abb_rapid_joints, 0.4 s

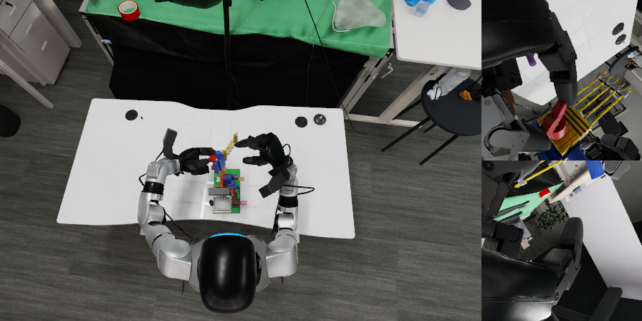R joints -30 -15 -8 -2 -13 -30 23, 313 -40 331, 23 89 -38, 32 30 90, 60, tips 0 49 136, -2 120 131, -42 45 65. L joints -45 41 -20 25 -67 61 -30, 322 65 265, -33 -86 39, -68 50 53, 36, tips 13 -62 127, 11 -107 133, -36 -43 61. Camera -3 -33 1091, 36 0 -93, -2 -100 0
T_ROB_R: MoveAbsJ [-30.2,-15.0,-8.5,-1.9,-12.9,-29.5,23.1], vmax, fine, tool0;
T_ROB_R: g_MoveTo 60.4;
T_ROB_R: Set_thumb [0.5,48.8,135.5];
T_ROB_R: Set_index [-2.1,120.4,130.6];
T_ROB_R: Set_middle [-42.4,45.3,64.6];
T_ROB_L: MoveAbsJ [-44.9,40.6,-19.9,24.8,-67.3,61.3,-30.3], vmax, fine, tool0;
T_ROB_L: g_MoveTo 35.9;
T_ROB_L: Set_thumb [13.0,-62.3,127.3];
T_ROB_L: Set_index [11.5,-106.7,132.7];
T_ROB_L: Set_middle [-36.3,-42.7,60.6];

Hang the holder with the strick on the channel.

T_ROB_R: MoveAbsJ [-30.0,-15.1,-9.0,-1.7,-13.1,-29.4,22.9], vmax, fine, tool0;
T_ROB_R: g_MoveTo 66.0;
T_ROB_R: Set_thumb [0.5,48.9,135.5];
T_ROB_R: Set_middle [-42.4,45.3,64.5];
T_ROB_L: MoveAbsJ [-46.2,31.0,-11.0,26.1,-82.2,70.2,-15.5], vmax, fine, tool0;
T_ROB_L: g_MoveTo 0.0;
T_ROB_L: Set_index [11.4,-107.0,132.8];
T_ROB_L: Set_middle [-36.3,-42.7,60.5];
